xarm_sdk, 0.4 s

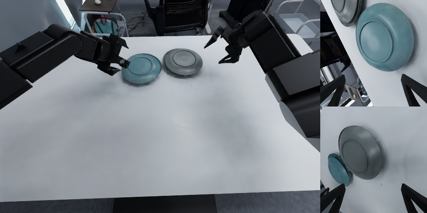R 709 -197 115, 22 49 -84, -37 -76 -54, 90. L 674 182 121, 54 -39 -74, -61 42 -67, 90. Base. Camera 219 27 518, 50 0 -86, 0 -100 0
right.set_servo_cartesian([709.3, -197.1, 114.9, -147.2, 0.8, -25.4])
right.set_gripper_position(767)
left.set_servo_cartesian([673.9, 182.3, 120.8, -138.0, -0.4, -125.1])
left.set_gripper_position(761)
base.move(0.0, 0.0, 0.0)

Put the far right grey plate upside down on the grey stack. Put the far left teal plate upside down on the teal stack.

right.set_servo_cartesian([710.2, -196.6, 116.9, -147.2, 0.6, -25.3])
right.set_gripper_position(763)
left.set_servo_cartesian([673.9, 182.2, 120.8, -138.0, -0.5, -125.2])
left.set_gripper_position(765)
